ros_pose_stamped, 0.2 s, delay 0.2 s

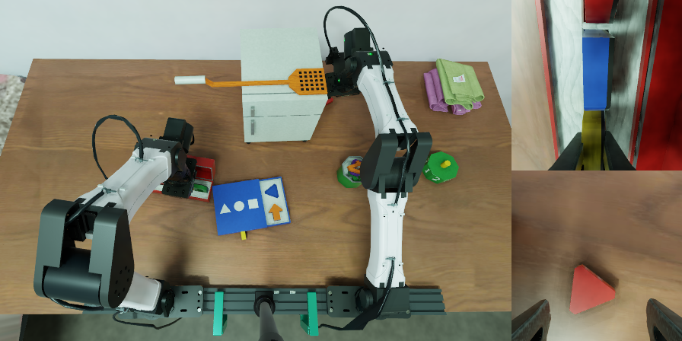R 600 -217 62, 38 6 -92, 16 -99 0, 59. L 295 216 49, 6 3 -100, 98 -17 5, 12. Camera 67 33 794, 34 -1 -94, 0 -100 1
right_pose: {position: {x: 0.6004, y: -0.2165, z: 0.0622}, orientation: {x: -0.977, y: -0.078, z: -0.197, w: 0.014}}
right_gripper: {position: 0.0586}
left_pose: {position: {x: 0.2948, y: 0.2162, z: 0.0489}, orientation: {x: 0.764, y: 0.644, z: 0.032, w: 0.005}}
left_gripper: {position: 0.0116}

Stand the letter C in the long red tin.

right_pose: {position: {x: 0.6004, y: -0.2165, z: 0.0622}, orientation: {x: -0.977, y: -0.078, z: -0.197, w: 0.015}}
right_gripper: {position: 0.0596}
left_pose: {position: {x: 0.2945, y: 0.2154, z: 0.0488}, orientation: {x: 0.764, y: 0.644, z: 0.029, w: 0.008}}
left_gripper: {position: 0.0072}
